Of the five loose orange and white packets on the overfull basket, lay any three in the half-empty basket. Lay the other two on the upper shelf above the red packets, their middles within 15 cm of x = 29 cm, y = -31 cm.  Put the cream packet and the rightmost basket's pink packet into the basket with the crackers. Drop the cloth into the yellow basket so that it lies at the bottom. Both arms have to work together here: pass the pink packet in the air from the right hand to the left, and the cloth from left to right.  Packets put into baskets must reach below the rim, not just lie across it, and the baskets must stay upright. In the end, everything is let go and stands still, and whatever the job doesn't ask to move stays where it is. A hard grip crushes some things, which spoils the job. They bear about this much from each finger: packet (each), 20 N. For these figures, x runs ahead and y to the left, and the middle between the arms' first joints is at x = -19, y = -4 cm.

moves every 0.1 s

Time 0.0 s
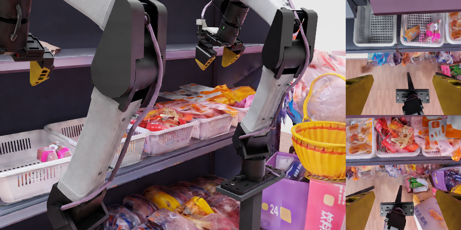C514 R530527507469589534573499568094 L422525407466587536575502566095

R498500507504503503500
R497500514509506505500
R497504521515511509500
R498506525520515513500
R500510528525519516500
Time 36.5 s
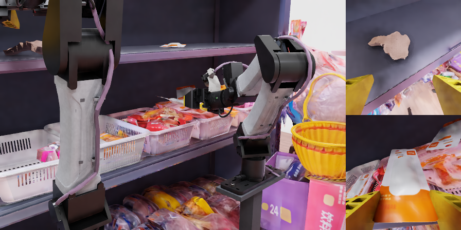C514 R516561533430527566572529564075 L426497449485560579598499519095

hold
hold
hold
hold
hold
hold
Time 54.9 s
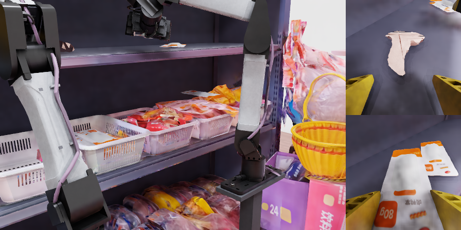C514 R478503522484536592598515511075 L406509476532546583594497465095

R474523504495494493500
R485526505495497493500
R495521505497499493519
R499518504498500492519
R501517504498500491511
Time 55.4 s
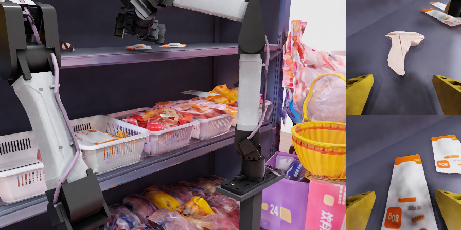C514 R473505522479538590597517515093 L406509476532546583594497465095

R502518503498500490500
R501518503498500490500
R502517503498501490500
R502517503498501490500
R502517502498500491500
R502513502499500493500
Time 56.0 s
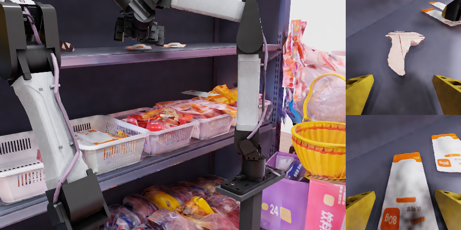C514 R473508522481540590598512515093 L405509476532546583594497465095

R502508500499500495500
R502503500
hold
hold
hold
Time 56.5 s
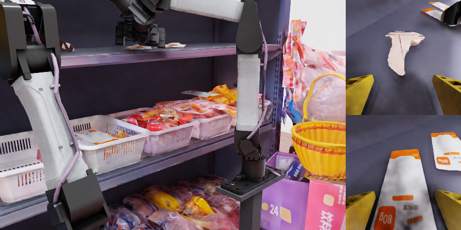C514 R473510522483541589599508515093 L405509476532546583594497465095

R499498500
R499498500
R499498500
R499498500
R499498500
R500498500
R500498500
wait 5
R505498494500501500500 L499501507501499501500
R510496488500503499500 L499502515502499502500
R519492477500503498500 L501504524502498502500
R527488469502503497500 L507499530503499504500
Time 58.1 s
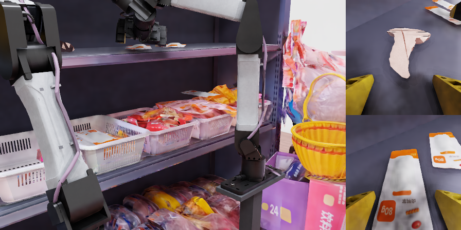C514 R474508519483542589599509514093 L405513480532546582594496466095

R548492467503503494500 L511498531503499503500
R569494469504504493500 L512500528
R586493472506504493500 L511502523500499501500
R591494473507503493500 L511504519
R576504482506499493500 L508504512498499499495
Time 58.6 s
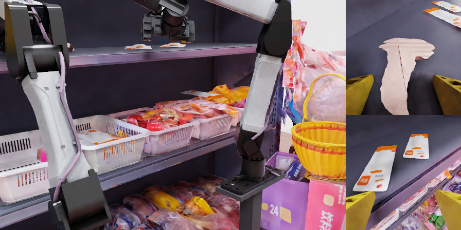C514 R497506505483541590598506516093 L410513489533545583593499464094

R562513493505497492500 L503504507498499499495
R543518506504495493500 L501503503498498499490
R529517512504493495500 L500503502498498499490
R518517517503491497500 L501503502498499499490
R510518517502488498500 L501503502498499499490
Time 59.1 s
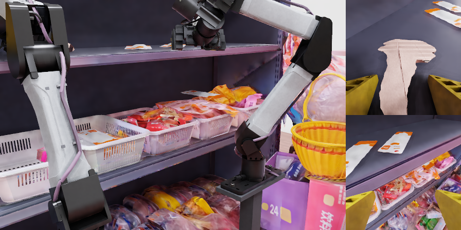C514 R517512508481539590598502520093 L410513490532545583593499464078

R508521519502486498500 L502503502498499499490
R507522519503484498500 L502503502499500499490
R506522519503484499500 L502503501499500499490
R503521517503482499500 L501503500499500499490
R500519517504482500500 L501503500499500499490
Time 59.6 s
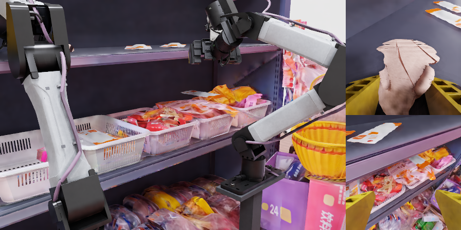C514 R529523517479539590598501522093 L410513491532545583594499465061

R499518515504481500500 L500503499499500499490
R498515516505481501500 L501503499499500499490
R498514517506481501500 L501503499499500499490
R501514519508480500500 L500500493499501498490
R504514521510479500500 L500497486498502498490
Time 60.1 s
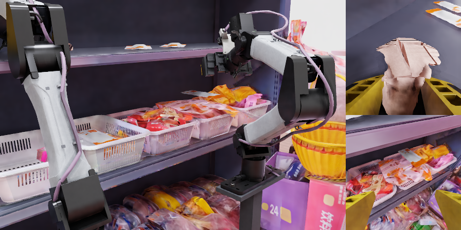C514 R540533526476539589597501525093 L410513491532545583594499465053

R512517528511480498500 L496489478501501497490
R517521534512479497500 L493480473504500497490
R519526542511477497500 L486471464509497497490
R520528546511475497500 L484461456512495498490
R511521547512471498500 L488459458512495501490
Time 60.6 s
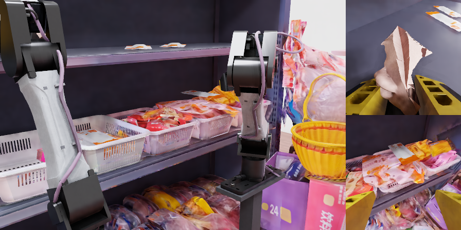C514 R555549543466540585593502536093 L405512480531543585595491470035

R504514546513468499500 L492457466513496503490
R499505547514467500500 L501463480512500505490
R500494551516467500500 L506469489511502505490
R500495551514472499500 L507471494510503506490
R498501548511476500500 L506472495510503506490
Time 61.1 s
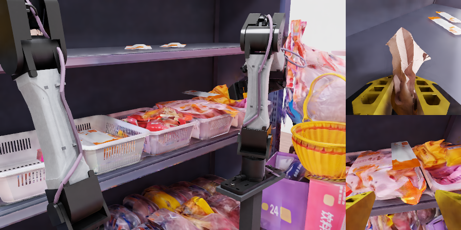C514 R560558566441535572578502563093 L402509475528541587596490474021

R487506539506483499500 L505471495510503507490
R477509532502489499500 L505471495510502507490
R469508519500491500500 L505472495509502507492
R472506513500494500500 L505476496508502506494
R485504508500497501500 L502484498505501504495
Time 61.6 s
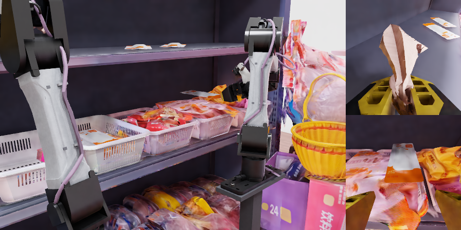C514 R553561577433535565569499572093 L405502474529535589596496471014

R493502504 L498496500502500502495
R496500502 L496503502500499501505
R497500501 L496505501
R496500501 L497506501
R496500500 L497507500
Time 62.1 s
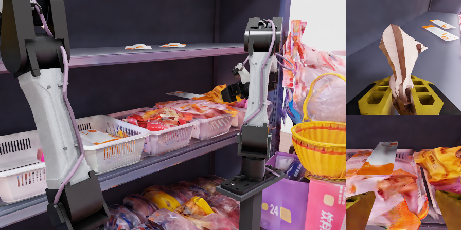C514 R553562578433535565569499572093 L404500474528534590596499471014

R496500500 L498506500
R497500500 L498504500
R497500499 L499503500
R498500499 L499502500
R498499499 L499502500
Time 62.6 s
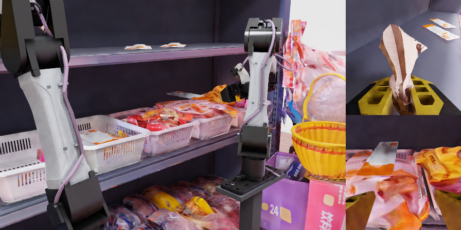C514 R552562578432535565569500572093 L404501474528534590596498471014

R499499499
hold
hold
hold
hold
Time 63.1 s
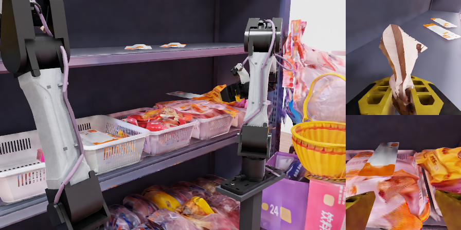C514 R552562578432534565569500573093 L404502474528535590596498471014

hold
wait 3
R495498499501502500500
R490495499502503500500
R477494493502504500500
R469493487503505500500
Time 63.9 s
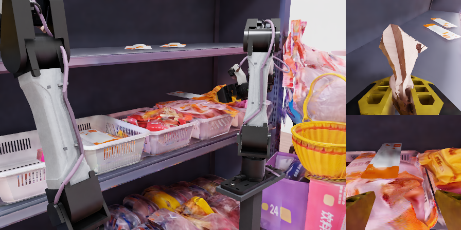C514 R547563576431533564568502573093 L404502474528535590596498471014

R465490485504505500500
R467488487505506499500
R473495500503506499500
R479503510501506498500
R484506518500506497500
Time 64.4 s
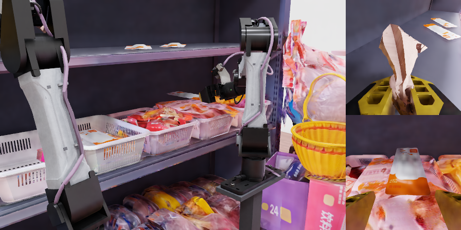C514 R532561573430532564567501574093 L404502474528535590596498471014

R486510522499506497500
R489509522499505497500
R491505519501504497500
R497504512500504498495
R501503507500504499495
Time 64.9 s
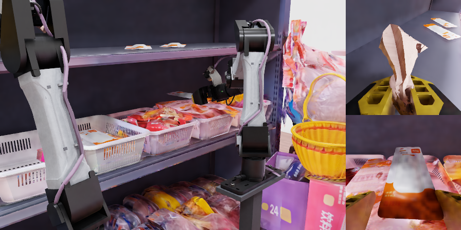C514 R526564578431534563567500574090 L404502474528535590596498471014

R503503505500504499495
R503503504500504499495
R503503504499504499495
R503503503499503499495
R503503502499503499495
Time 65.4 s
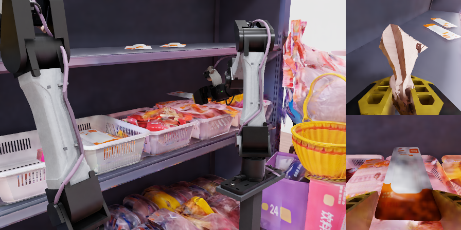C514 R526564579432534565569499573082 L404502474528535590596498471014

R502503501499502499495
R501503501499501499495
R501502500499501500495
R501502500500500500495
R500502499500500500495
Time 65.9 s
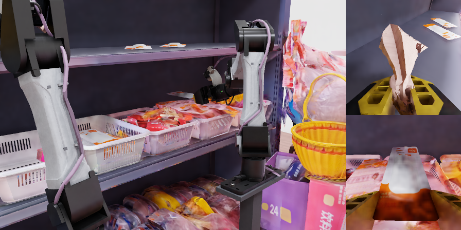C514 R527564580433535566570499572076 L404502474527535590596498471014

R500502499500500500495
R500502499500500500495
R500495498502499502508
R501489497504499504500
R506487490505499505500
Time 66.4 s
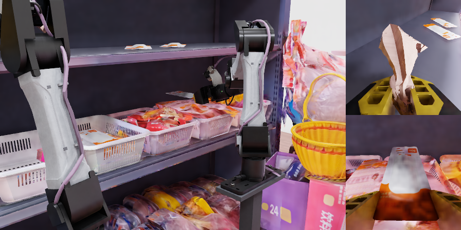C514 R527564580433533566570499571075 L404502474527535590596498471014

R511486484505498505500
R514487480504498505500
R516489479502499504500
R509490484502499503500
R503489489502498502500
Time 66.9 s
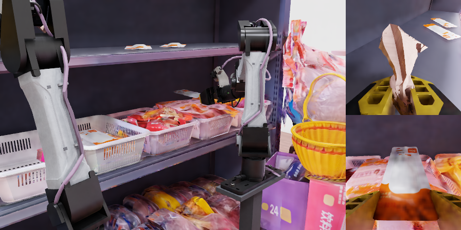C514 R532564576433530568571500570075 L404502474527535590596498471014

R499489492502497502500
R498489493502497502500
R498489493502497502500
R498489493502497502500
R499490493502498502500
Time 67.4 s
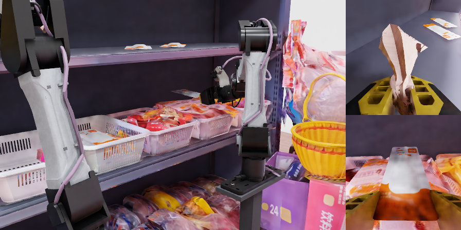C514 R532563574432529567570501571075 L404502474527535590596498471014

R499491496502498501500
R500494498
R500497500
hold
hold
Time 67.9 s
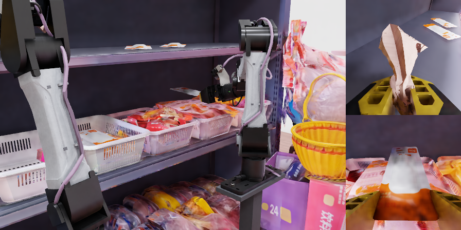C514 R532561573430528566569501572075 L404502474527535590596498471014

hold
R500499501
R500499501
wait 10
R497500495499500499500
R493501490498499499500
R485498479497499498500
R477499469495499498500
R463502458495502498500
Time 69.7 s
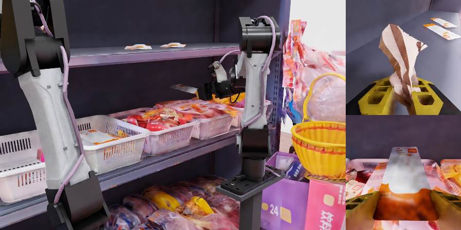C514 R527557567430528566568499573075 L404502474527535590596498471014

R456503454495506499500
R449507451496510501500
R448508453497514502500
R451508457498516503500
R455506461499517503500
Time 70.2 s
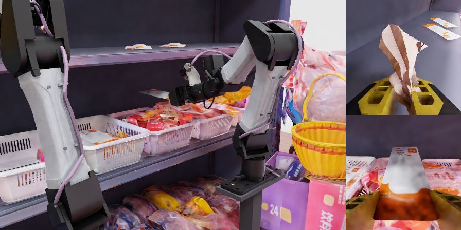C514 R500557542430531565568499574075 L404502474527535590596498471014

R460502467501518504500
R462501469501518504500
R462501469501519505500
R461501467502519505500
R455504464501517505500
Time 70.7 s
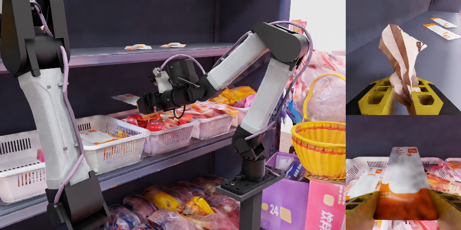C514 R477560520433531568571497571075 L404502474527535590596498471014

R449501462501516505500
R446501467500512505500
R447506470498509504500
R454520479495507501500
R459531484492504497500
